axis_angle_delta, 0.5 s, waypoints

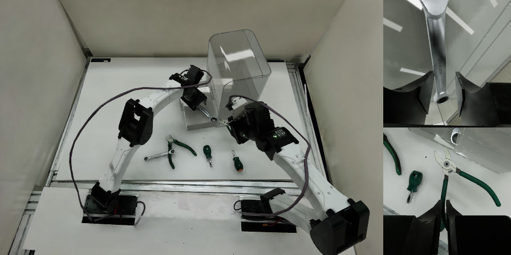R 255 -163 169, 58 41 -71, 58 -81 0, 6. L 465 -40 36, 33 -22 -92, 62 -68 39, 33. Camera -130 -24 913, 47 2 -88, 3 -100 -1

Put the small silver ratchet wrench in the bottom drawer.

right position: 0.0 0.0 0.0; gripper: 0.0
left position: -3.0 2.8 7.4; rotation: 0.22 -0.23 -0.95 17.1; gripper: 3.3
